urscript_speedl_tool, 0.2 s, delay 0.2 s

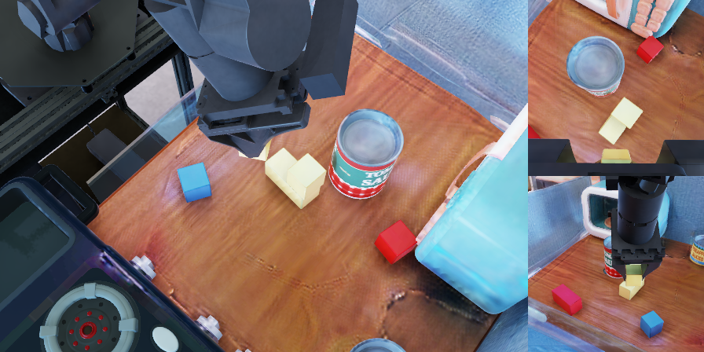R -11 471 282, 46 88 -11, -19 -2 -98, 26. Camera 552, 0 89 45, 100 0 0

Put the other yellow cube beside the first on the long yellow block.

speedl(in_tool([0.003, -0.032, 0.033, -0.37, 0.04, 0.71]), a=5)
rq_move(255)
